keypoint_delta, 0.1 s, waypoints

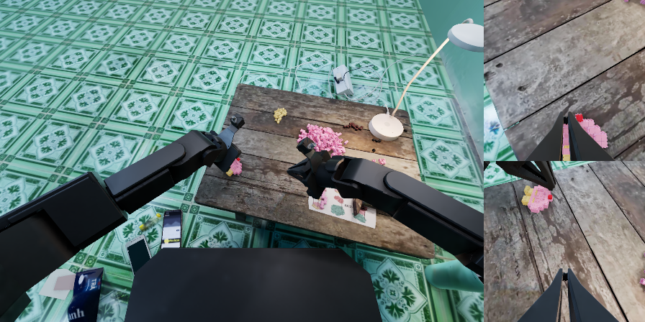R 130 507 258, -60 67 43, 58 0 81, 5. L -27 536 334, 41 81 42, 71 0 -70, 5. Base. Camera 570, 0 87 50, 100 0 0

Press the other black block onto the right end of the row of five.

R500500500503500504498500496 L499501500497500502504500495 B500500500
